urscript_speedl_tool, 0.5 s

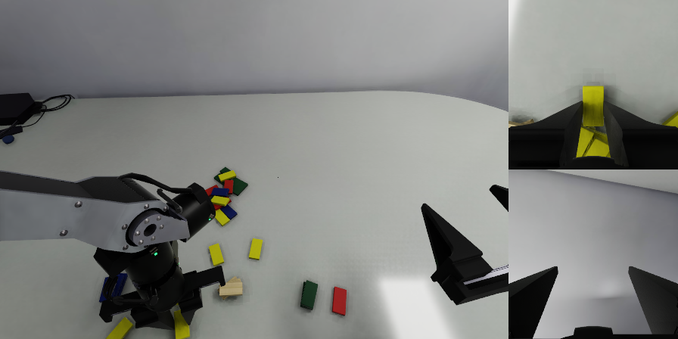R 244 244 178, -20 3 98, -97 12 -20, 88. L -130 447 105, 6 98 -21, -96 -1 -29, 20. Camera 474, -2 71 70, 100 3 0

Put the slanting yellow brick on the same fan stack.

speedl(in_tool([0.000, 0.000, 0.000, 0.00, 0.00, 0.00]), a=5) # right
rq_move(0) # right
speedl(in_tool([-0.062, -0.025, -0.026, -0.15, 0.00, 0.71]), a=5) # left
rq_move(230) # left
